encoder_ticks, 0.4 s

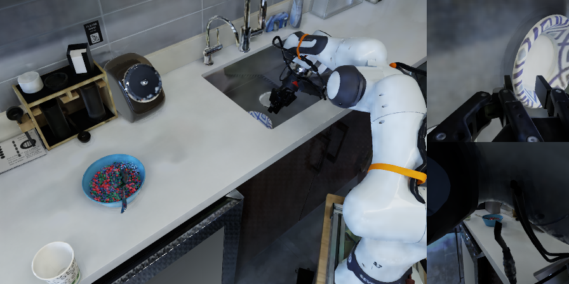R joints -76 66 11 -58 20 109 -37, 351 -624 70, 37 38 -85, 58 62 53, 33. Camera 257 466 1022, 21 -65 -73, -95 -31 0
1183,2799,2174,1385,2279,3283,1628,33

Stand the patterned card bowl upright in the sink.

1190,2817,2168,1410,2276,3276,1633,32
